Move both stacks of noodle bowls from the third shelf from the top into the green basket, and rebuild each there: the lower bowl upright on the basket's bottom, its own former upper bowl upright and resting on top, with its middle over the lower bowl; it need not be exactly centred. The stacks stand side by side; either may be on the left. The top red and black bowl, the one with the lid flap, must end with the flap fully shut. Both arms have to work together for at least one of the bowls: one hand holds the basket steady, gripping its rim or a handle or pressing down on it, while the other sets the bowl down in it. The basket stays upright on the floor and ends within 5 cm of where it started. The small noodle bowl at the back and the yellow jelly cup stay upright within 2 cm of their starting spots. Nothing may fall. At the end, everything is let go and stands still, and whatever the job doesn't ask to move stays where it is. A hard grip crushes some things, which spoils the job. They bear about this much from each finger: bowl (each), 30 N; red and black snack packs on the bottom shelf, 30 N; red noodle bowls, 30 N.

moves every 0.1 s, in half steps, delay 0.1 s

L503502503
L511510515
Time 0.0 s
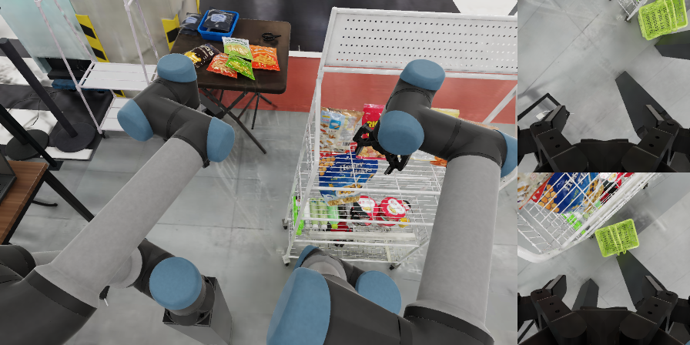C556 R582664366501600500570500429085 L458670375498600497569499428085

L527522530
L542536547498502499500
L557550560498502496500
L569566570
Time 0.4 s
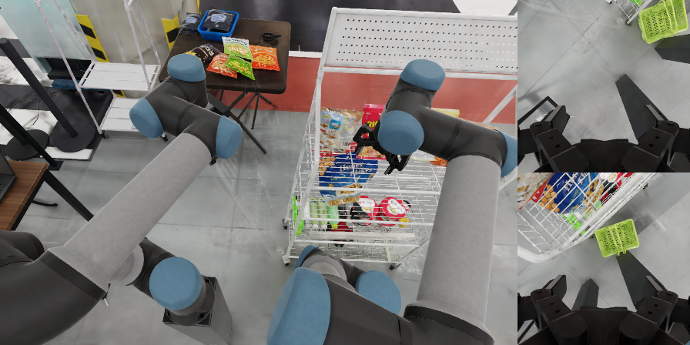C556 R582664366501600500570500429085 L463674381499600497569499427085

L583582579497502495500
L592602581495504496500
L600620583495504496500
L606638579495504496500
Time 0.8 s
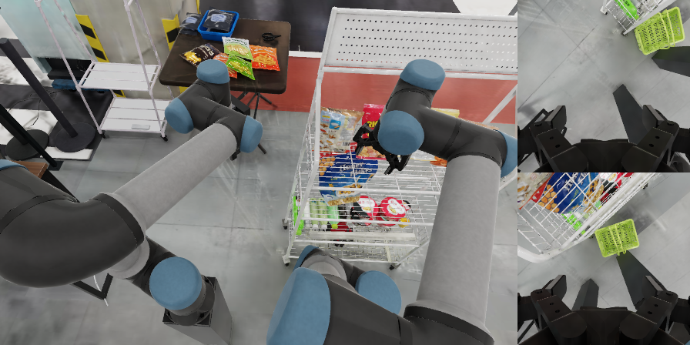C556 R582664366501600500570500429085 L481691398502600496567495426085

L608658573495504496500
L610676562494504495500
L608692548494504495500
L603706533494504495500
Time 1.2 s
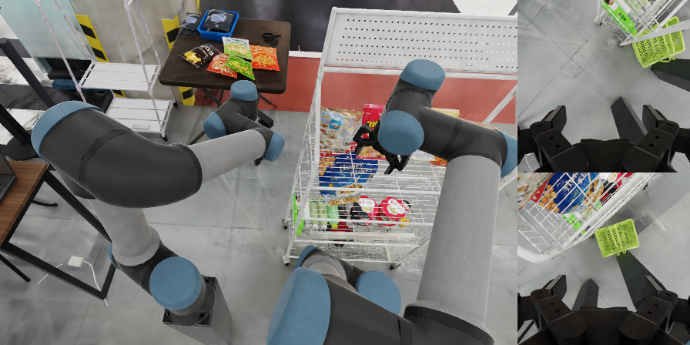C556 R582664366501600500570500429085 L501722410505600493565491425085

L595718516494504495500
L585726497494504495500
L572732479494504495500
L556734458494504495500
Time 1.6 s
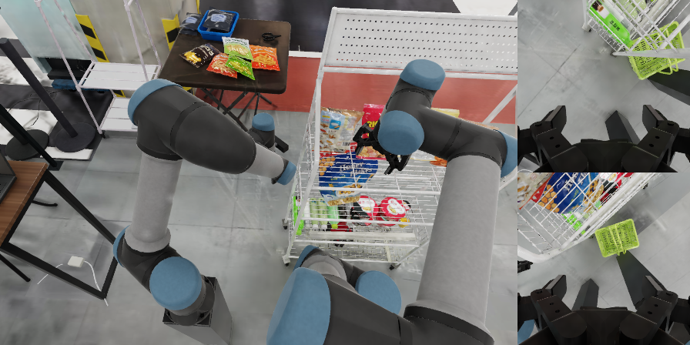C556 R582664366501600500570500429085 L517762412509599490563487423085

L540732439494504495500
L522726423492506494500
L505716409491506495500
L489704397493504496500
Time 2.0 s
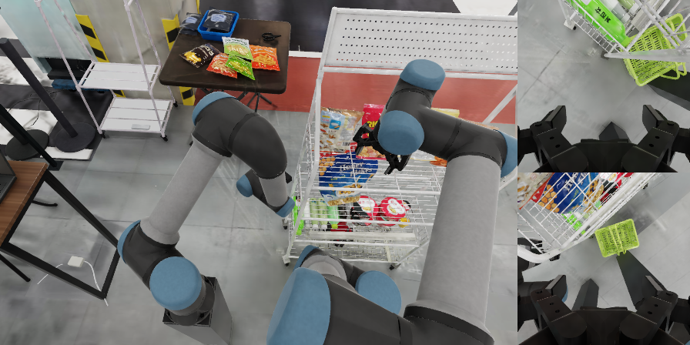C556 R582664366501600500570500429085 L522798402512598486560482422085

L475688389494504498500
L462670386494504498500
L452652383493504496500
L443632386493502496500
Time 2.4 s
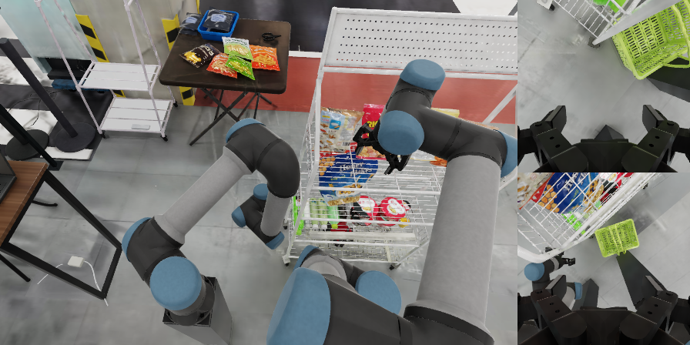C556 R582664366501600500570500429085 L517835380514597482557477421085

L440614391494502498500
L439596398496504499500
L441578408496504499500
L445562422
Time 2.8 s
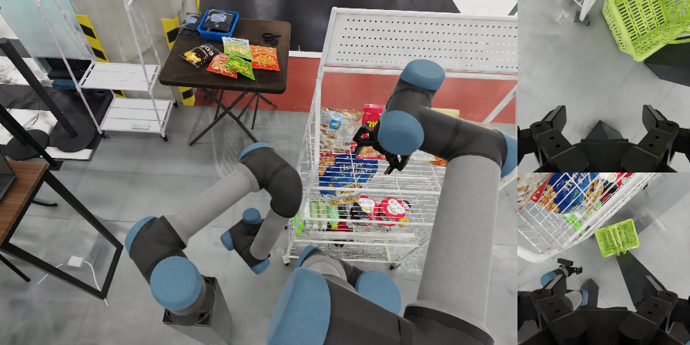C556 R582664366501600500570500429085 L508852364515597480555474420085

L454546436496500499500
L464532452
L477518468
L489508485
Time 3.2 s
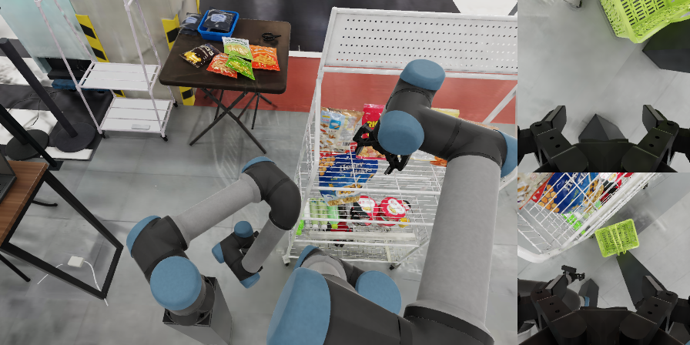C556 R582664366501600500570500429085 L501860353516596478554473421085

L494502492
L495500496
L495500496
L495500496
L495500496
L495500496
L497500497
hold
L506508499
L523528503500494500500
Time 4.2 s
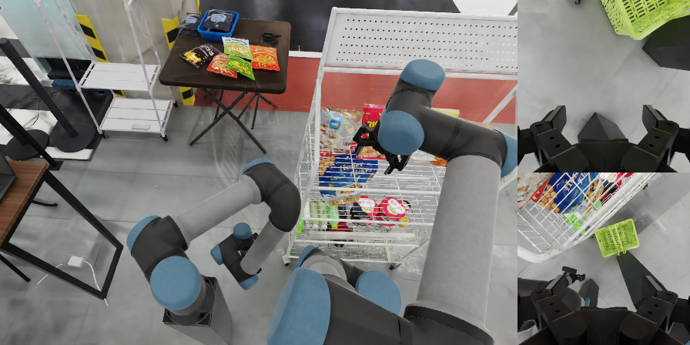C556 R582664366501600500570500429085 L500860352516596477554472421085

L551558511498486499500
L577586514500476497500
L597604515500472497500
L607614508498468496500
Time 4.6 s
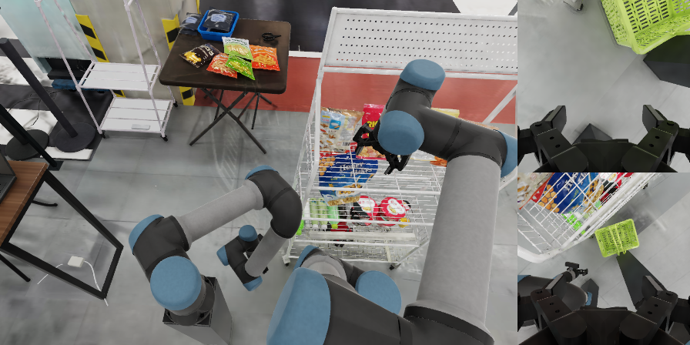C556 R582664366501600500570500429085 L510871354519596479562472427085

L615618501497466495500
L616614494495464493500
L611604488495466493500
L599590483492468494500
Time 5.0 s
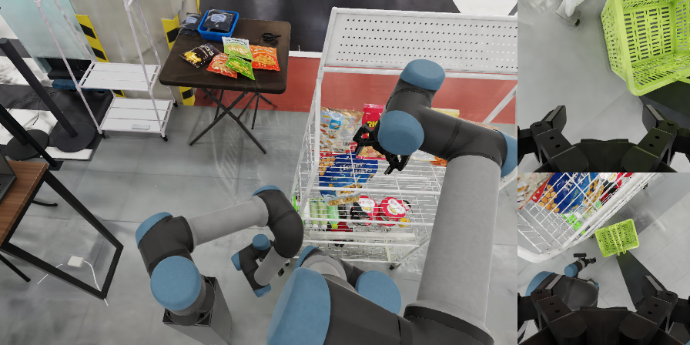C556 R582664366501600500570500429085 L530892355527595482575468442085

L582574479492472494500
L564554482494478495500
L540532486497488497500
L521514494
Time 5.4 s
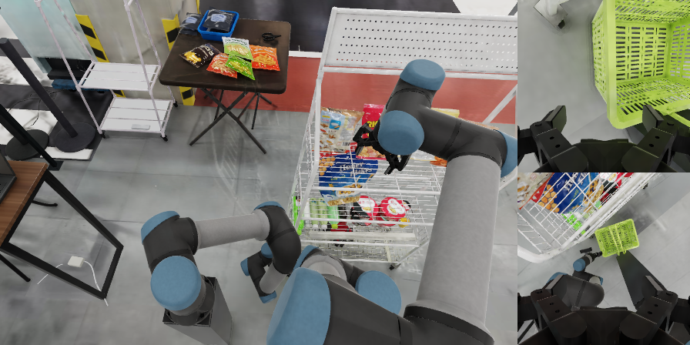C556 R582664366501600500570500429085 L544905351533593483582463457085

L506504499
L502500501
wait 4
R515506491498504499500
R553524471494512492500
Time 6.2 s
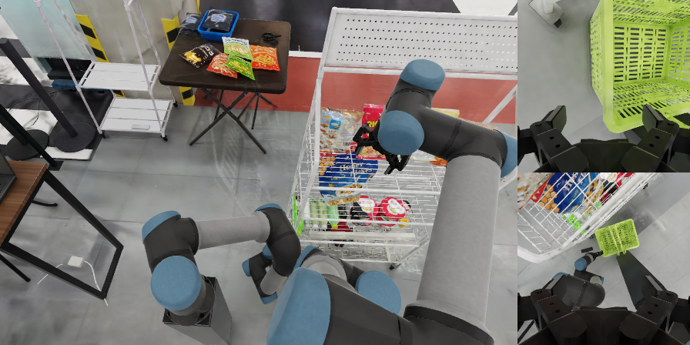C556 R582664366501600500570500429085 L545906351533593483583463458085

R602548439484524484500
R638566404478534479500
R648574373471542479500
R635572355470542480500
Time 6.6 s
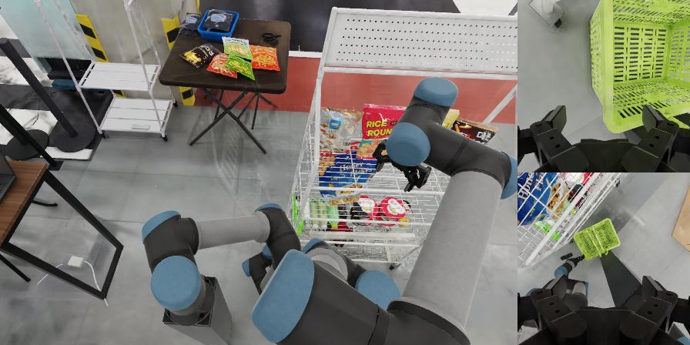C556 R600673354509599489558486420085 L545906351533593483583463458085

R608564353469540485500
R576550373475532490500
R544530415482522493500
R519512461493510496500
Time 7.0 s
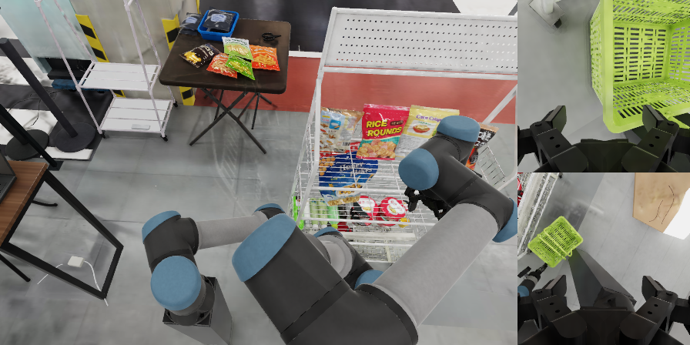C556 R618684329512594469536466413085 L545906351533593483583463458085

R508500491
R503498500
hold
hold
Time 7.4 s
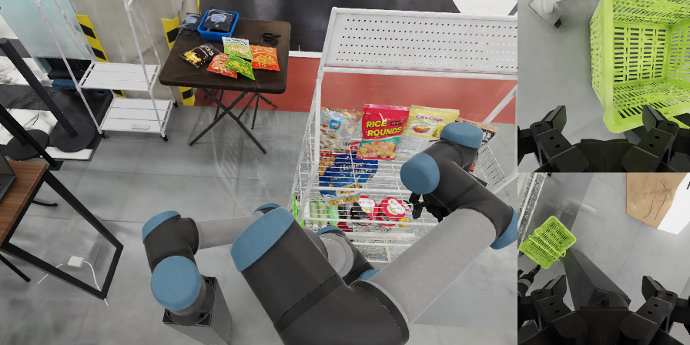C556 R620685326512593466533464413085 L545906351533593483582463458085

hold
R503500503
R509506508503504500500
R520514514503508500500
R532524521504516501500
R545534527503520503500
R556544533503526503500
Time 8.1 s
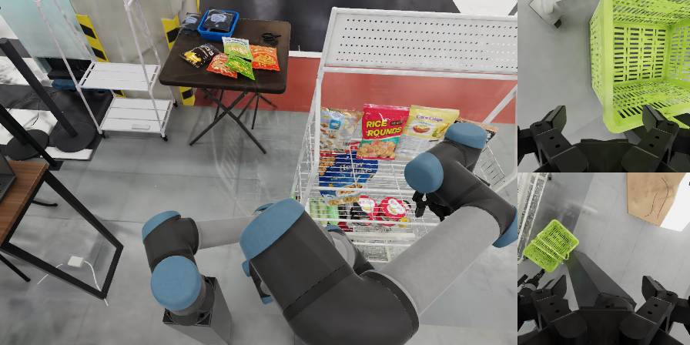C556 R624688329510594467528466410085 L546906351533593483582463458085

R565554535503530503500
R570568537506536502500
R578582538507538504500
R583596537506542502500
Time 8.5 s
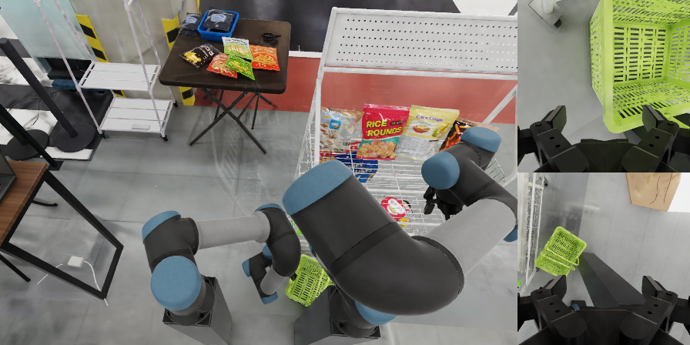C556 R636698335503595469510469406085 L546906351533593483582463458085

R586610534505546504500
R585626529505550504500
R585642523505552507500
R580658516503554505500
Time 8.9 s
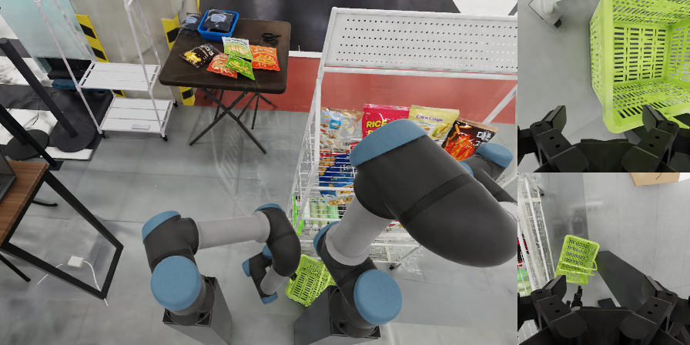C556 R651719341492596473483472406085 L546906351533593483582463458085

R572672510502556507500
R557684503502560507500
R545694496501560508500
R530702489501562508500
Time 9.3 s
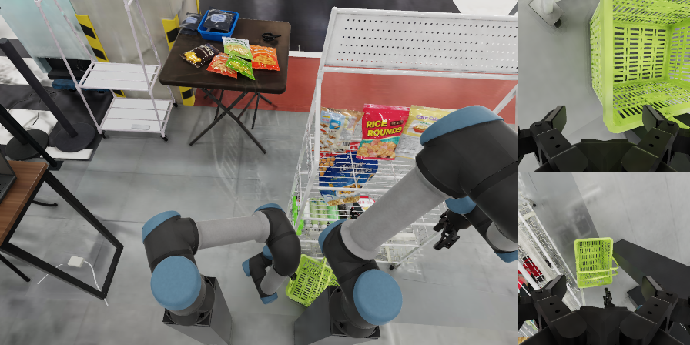C556 R663751343479596480452472417085 L546906351533593483582463458085

R514708483498562509500
R495712478497562510500
R475710474495562512500
R456708472497560513500
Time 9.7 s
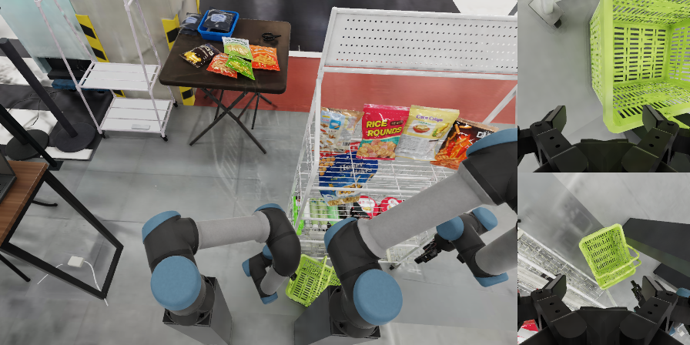C556 R665793339467594490423467445085 L546906351533593483582463458085

R438700472497560513500
R422690472494558513500
R407678475494558513500
R394664478493556515500
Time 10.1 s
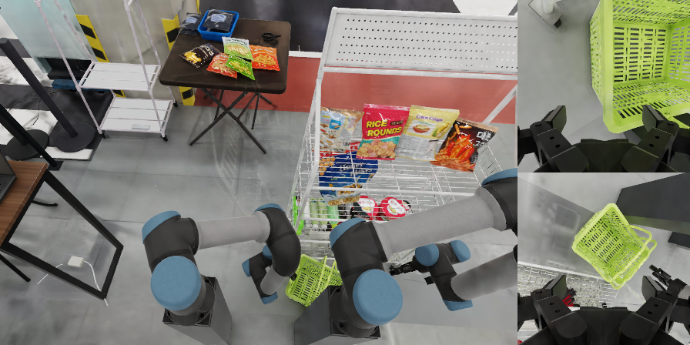C556 R652828334458591502411459478085 L546906351533593483582463458085

R383648484496552515500
R378632488494550516500
R376616494494546513500
R378600498493544515500
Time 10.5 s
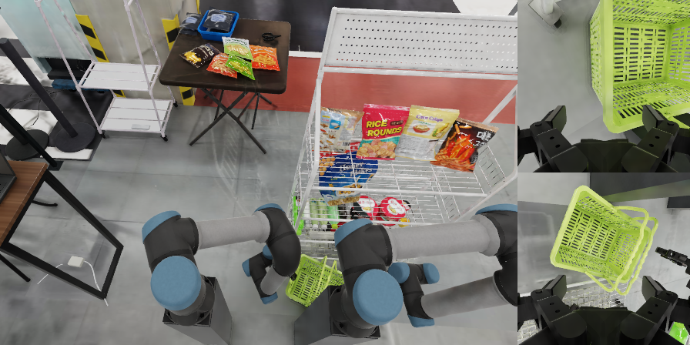C556 R631853331452587514413451508085 L546906351533593483582463458085

R382584502494538513500
R391570504497534513500
R401556507497530510500
R413544509497526510500
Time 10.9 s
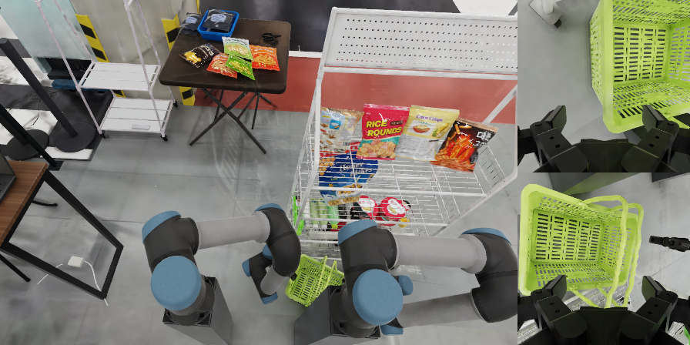C556 R611866332450584522421445528085 L546906351533593483582463458085

R428532508495520509500
R448522507498514506500
R468514505499510504500
R485506503
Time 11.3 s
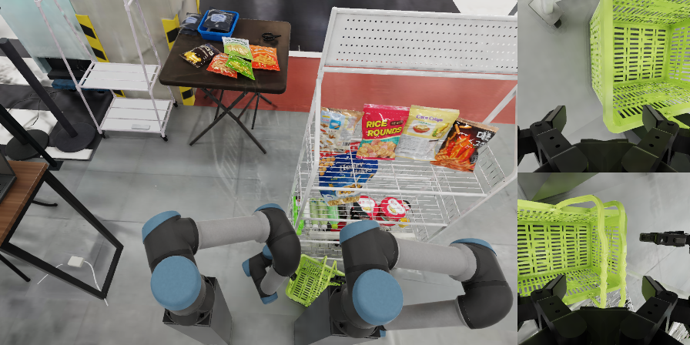C556 R601871333449582526426443537085 L546906351533593483582463458085

R494502501
hold
hold
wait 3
R496510505500500500460 L506508499500500500462
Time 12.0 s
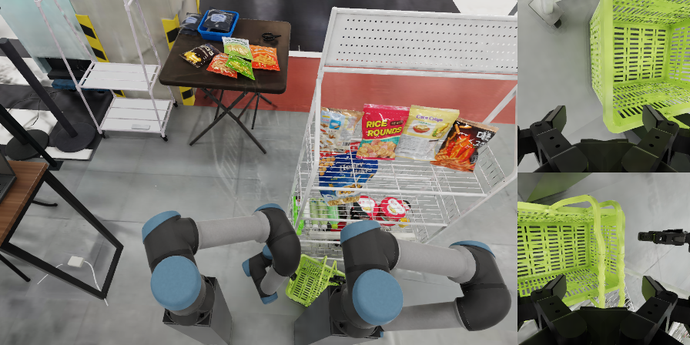C556 R601871333449582526427443538085 L546906351533593483582463458085

R494520511500498500460 L510518500500500500462
R491526514500498500460 L513526500500500500464
R489526514500498500460 L510528498500500500479
R487526513500500500468 L508528496499498502495
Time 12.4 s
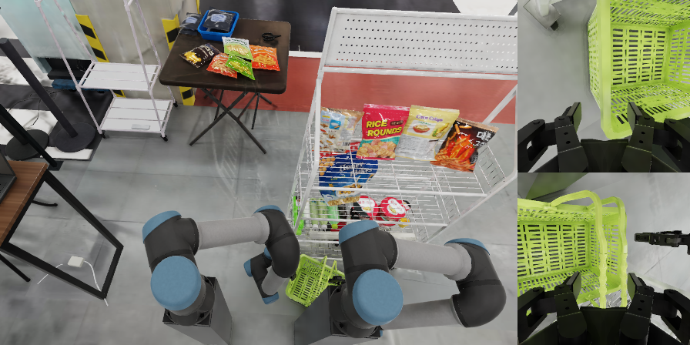C556 R600875335449582526427443537042 L549909351534593483582462457047

R487528513500500500479 L507530495
R487528513500500500494 L505530497
R485528511 L505530494
R484526510 L505530494
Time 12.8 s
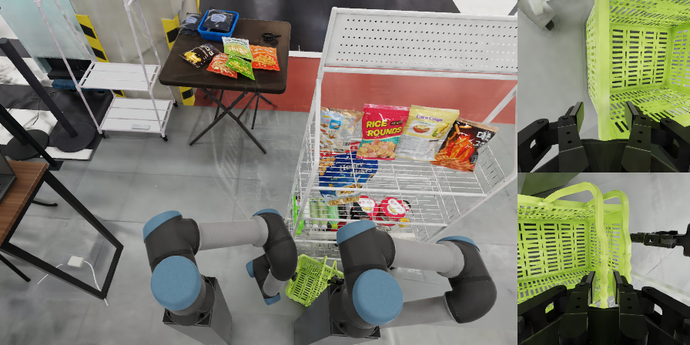C556 R597880337449582526427443537021 L551913351534593483583462458047

R484526510 L504532493
R499514502 L502532494
R515504494 L501532493
R527496486 L498522493
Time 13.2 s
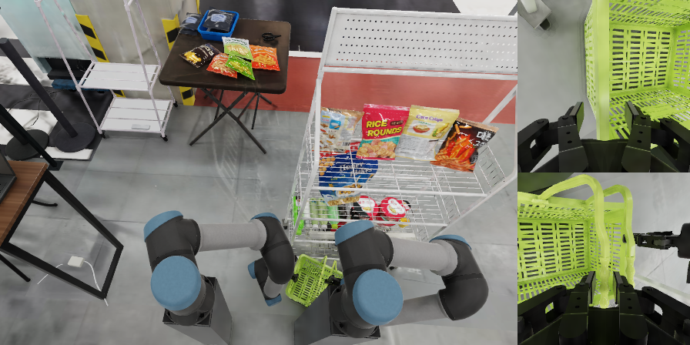C556 R597882337449582526427442537021 L553918351534593483583462458047

R530496486 L494512495
R533496485 L491504498500500500460
R534498487 L491504498500500500460
R535498485 L491504498500500500460
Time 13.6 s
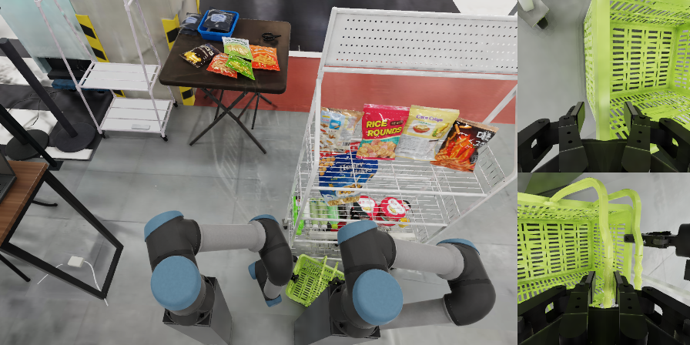C556 R600882335448582526427442537021 L553919350534593483583462458037

R535500485 L493504496500500503471
R535502485 L494504498499500502484
R535504485 L496502499500500500483
R535504485 L496502499500500500483
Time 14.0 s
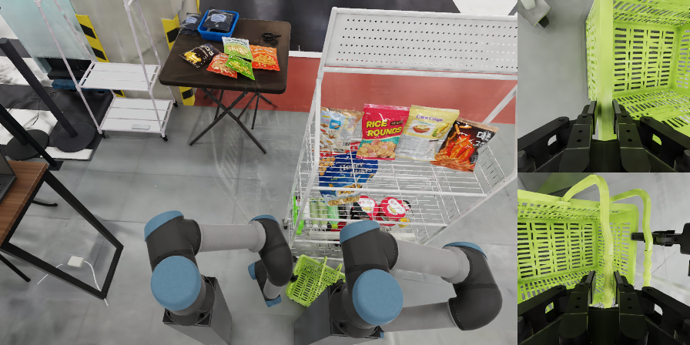C556 R606882332448582526427442537021 L553919350534593483583462458017

R537504484 L496500499
R535506485 L496502499
R537508484
R535510485
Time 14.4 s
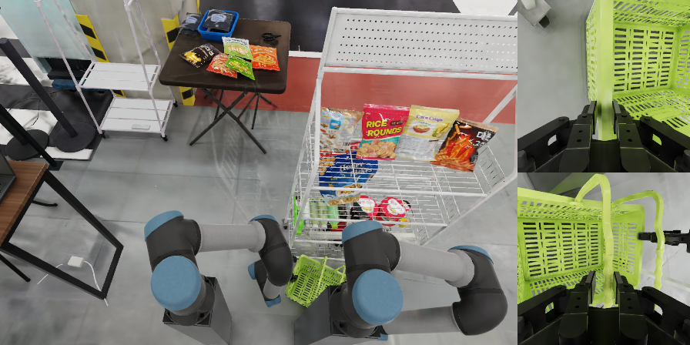C556 R610883330448582526427442537021 L553919350533593483583463458017

R535510485
R533510485
R534510484
R534512484
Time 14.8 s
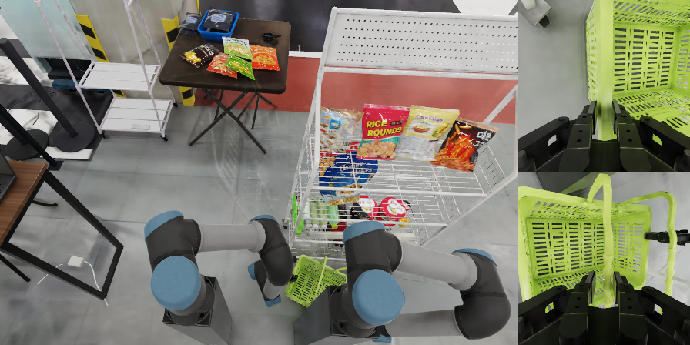C556 R616885327448582526427442537021 L553919350533593483583463458017

R534514487
R533516485
R531516487
R527518486
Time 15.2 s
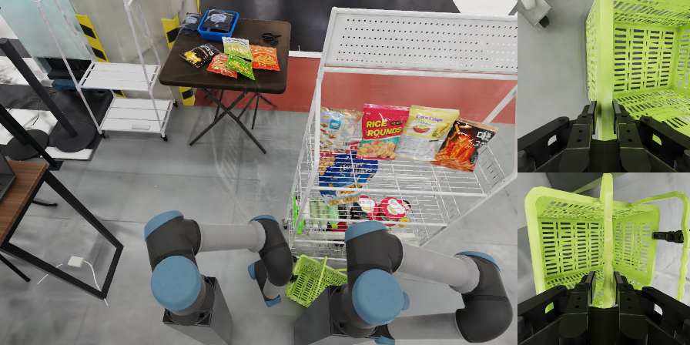C556 R620888325449582526427442537021 L553919350533593483583463458017

R526518488
R523520488
R522522489
R519524490
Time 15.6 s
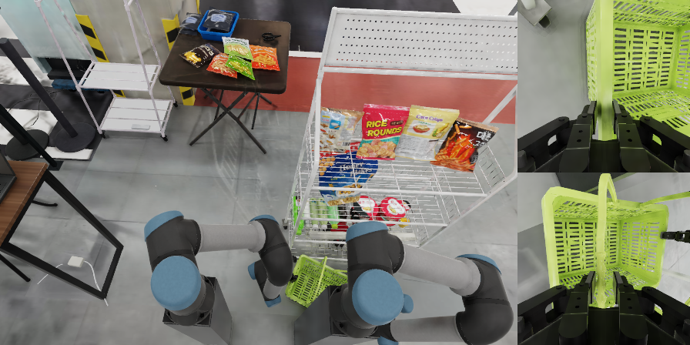C556 R625891323449582526427443537021 L553919350533593483583463458017

R517524488
R517524488
R516524490
R516526490
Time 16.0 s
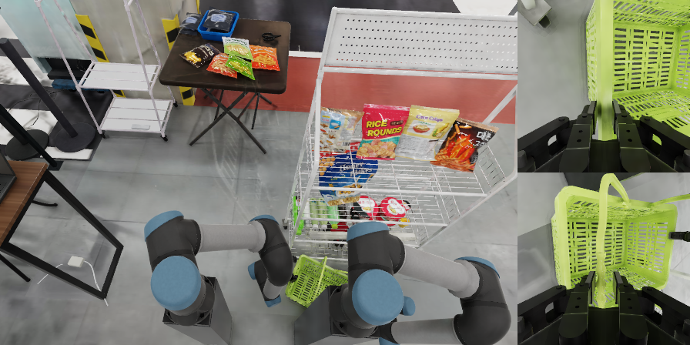C556 R629895322449582526427443537021 L553919350533593483583463458017

R515526491
R513528490
R512528492
R511530493
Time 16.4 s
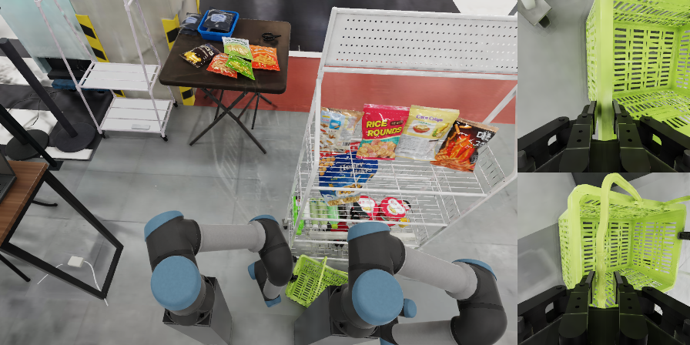C556 R632900320449582526427443537021 L553919350533593483583463458017

R509528495
R505520497
R504516495
R504518495
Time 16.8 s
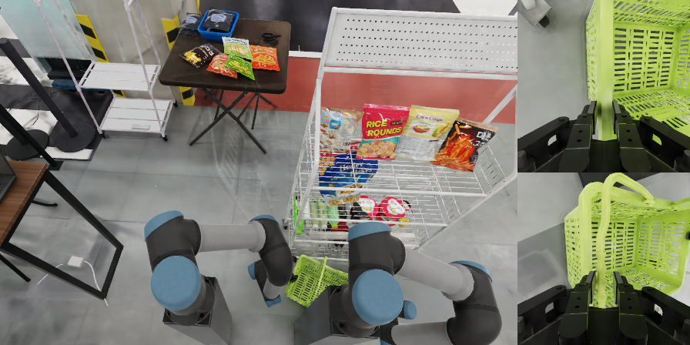C556 R634904319449582526427443537021 L553919350533593483583463458017

R504520495
R503520497
R503518497
R503516497
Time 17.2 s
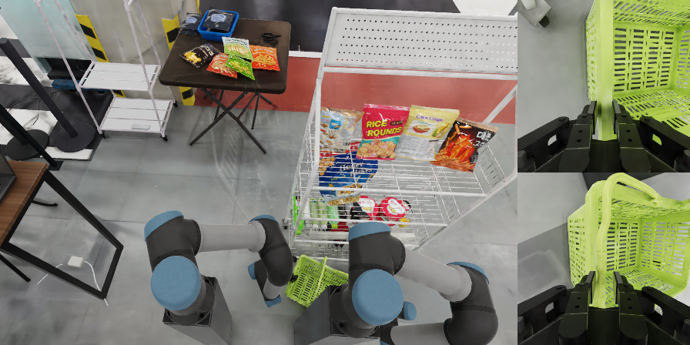C556 R635908319449582526427443537021 L553919350533593483583463458017

R501514498
R500514497
R500514497
R500512497
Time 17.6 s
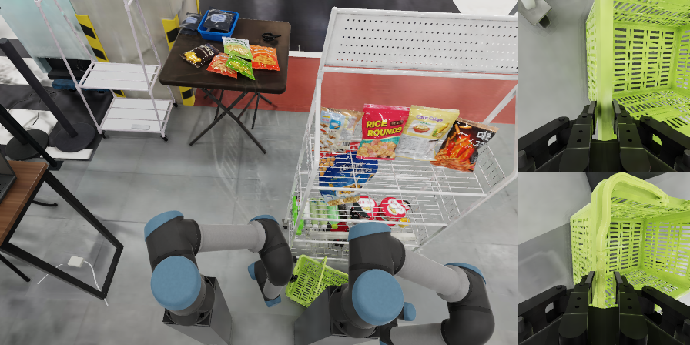C556 R635910318449582526427443537021 L553919350533593483583463458017

R500510500
R500510500
R498508499
R498508499
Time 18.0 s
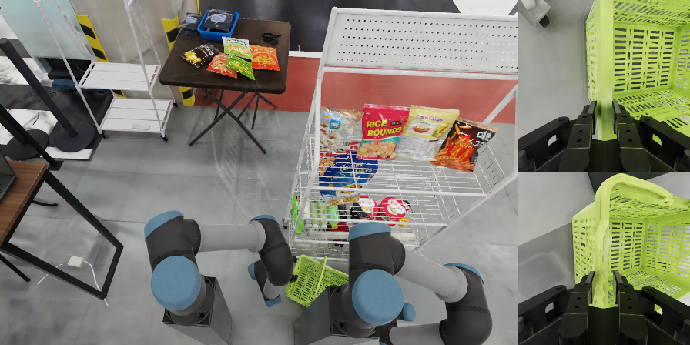C556 R635912318449582526427443537021 L553919350533593483583463458017

R498506499
R500506500
R497506500
R497508500
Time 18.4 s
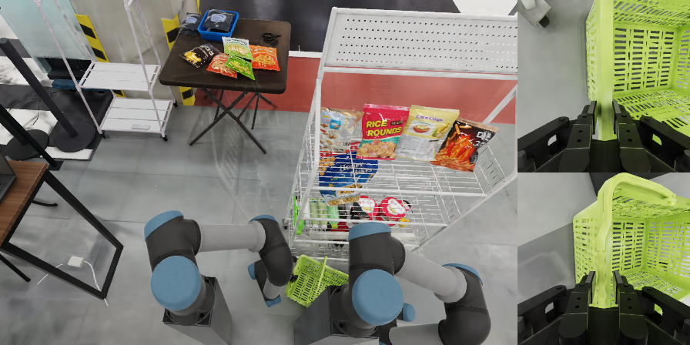C556 R636913318449582526427443537021 L553919350533593483583463458017

R497508500
R500506500
R498506499
R498506499
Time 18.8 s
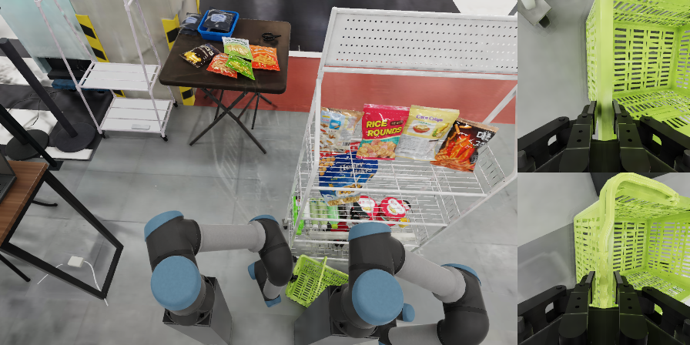C556 R636914318449582526427443537021 L553919350533593483583463458017

R497506500
R499506502
R497506500
R498504499
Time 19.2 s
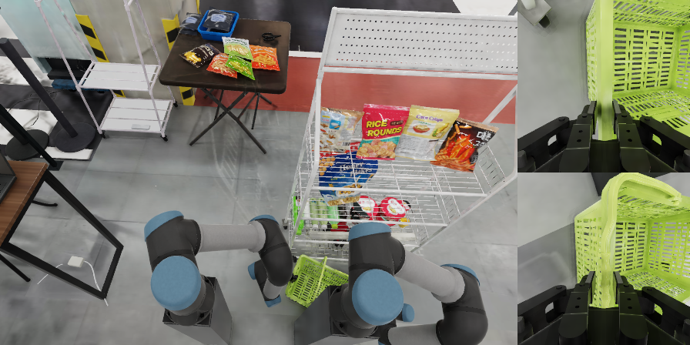C556 R636915318449582526427443537021 L553919350533593483583463458017

hold
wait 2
R510482500
R521464499500502500500
R532438521502510504524
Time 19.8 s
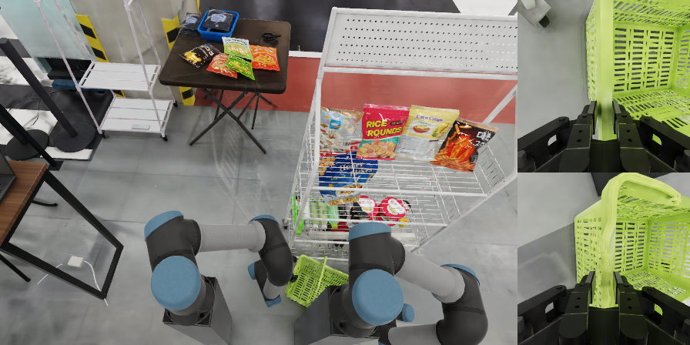C556 R637912318449582526427442537021 L553919350533593483583463458017

R534428544503516505524
R533418574505522509540
R529416588508524509537
R527412600508528509525
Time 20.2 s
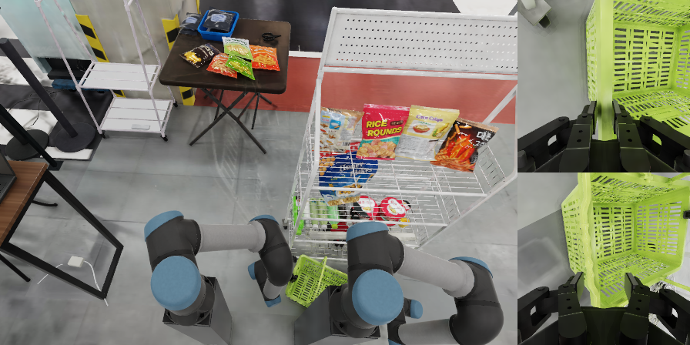C556 R641901327448579533434438543053 L553919350533593483583463458017

R525410598508528509513
R524410597508528509500
R524410597510528510500
R522410599511528509500
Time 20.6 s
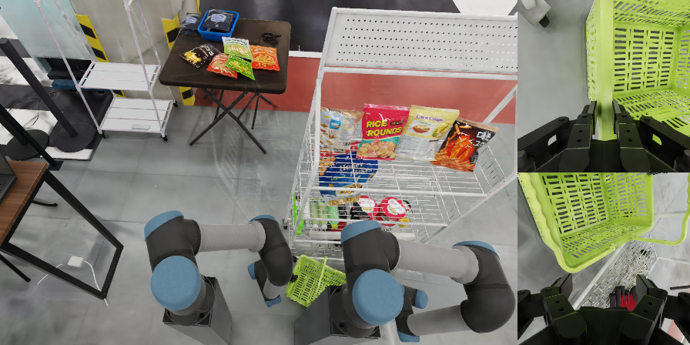C556 R644885344450573546447432550072 L553919350533593483583463458017

R524410600509528508500
R521412600509526508500
R521412600509526508500
R521412600511526506500
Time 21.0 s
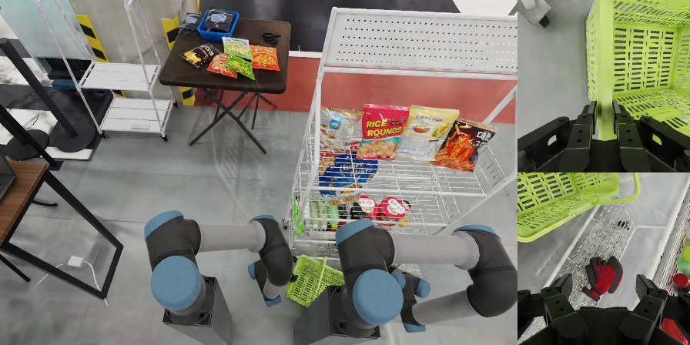C556 R648868364456566560462425554072 L553919350533593483583463458017

R523410602511526506500
R523410602512526505500
R521410600512526505500
R519414596512526505500
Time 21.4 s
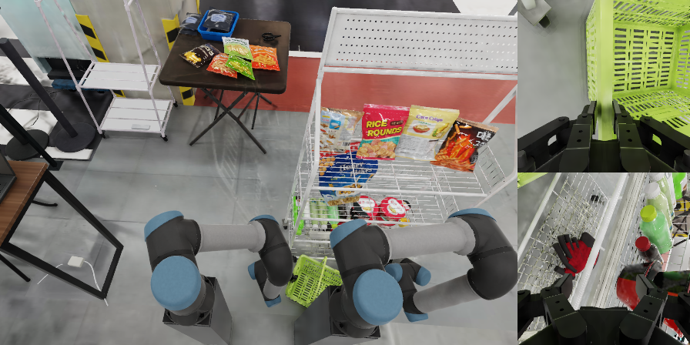C556 R651854380464561570472421555072 L553919350533593483583463458017

R518416592512524505500
R517430576510518503500
R513442563507514501500
R510468534504508501500
